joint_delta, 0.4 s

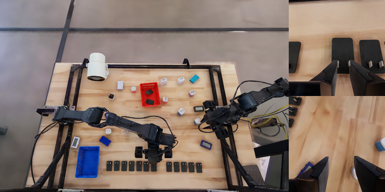R joints 24 39 39 -59 4 9, -63 -291 153, -13 50 -85, 97 25 -1, 31. L joints -14 149 125 -52 35 73, -231 -40 28, -60 -5 -80, 1 100 -7, 14. Camera -302 15 1041, 41 -1 -91, 0 -100 1

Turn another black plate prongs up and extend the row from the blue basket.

R505492507482502501499 L500505495507495500513
